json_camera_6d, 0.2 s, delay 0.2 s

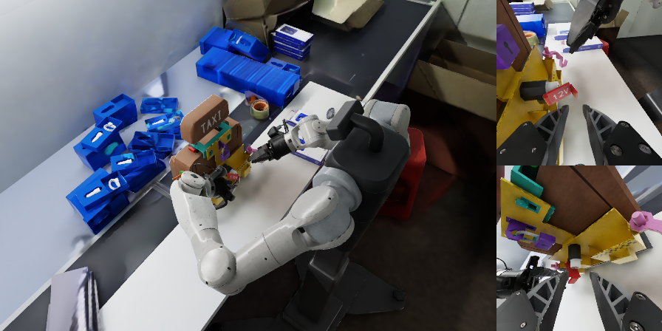R 16 -15 1407, -85 39 34, 43 15 89, 34. L -61 73 1383, 53 -1 85, 72 54 -44, 22. Camera 1227, 0 -64 -77
{"right": {"position": [0.016, -0.015, 1.407], "rotation": [-0.301, -0.908, 0.292, 0.427, 0.146, 0.892], "gripper": 0.034}, "left": {"position": [-0.061, 0.073, 1.383], "rotation": [0.451, -0.843, -0.293, 0.720, 0.537, -0.439], "gripper": 0.022}}

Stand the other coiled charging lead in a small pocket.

{"right": {"position": [0.092, -0.074, 1.462], "rotation": [0.106, -0.815, 0.569, 0.451, 0.550, 0.703], "gripper": 0.035}, "left": {"position": [-0.082, 0.070, 1.349], "rotation": [0.444, -0.850, -0.283, 0.767, 0.524, -0.371], "gripper": 0.022}}
